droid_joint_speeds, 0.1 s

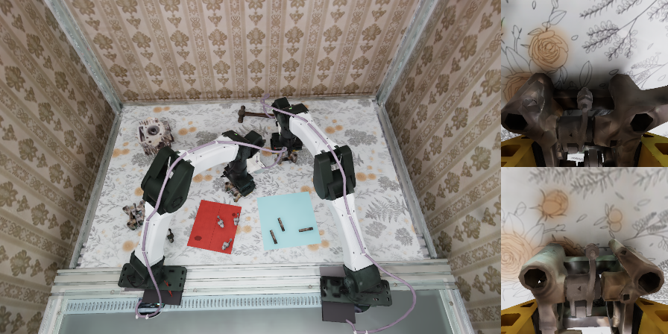R joints 24 146 132 -67 2 12, 484 -94 36, 15 3 -99, 20 -98 0, 53. L joints -36 124 94 -62 0 12, 321 66 37, -3 2 -100, -74 -67 1, 53. Camera -152 -30 946, 52 6 -85, 7 -100 -3

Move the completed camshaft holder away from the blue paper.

[0.01, -0.41, -0.58, 0.19, -0.05, -0.33, 0.87, 0.17, -0.31, -0.37, 0.07, 0.02, -0.13, 0.86]
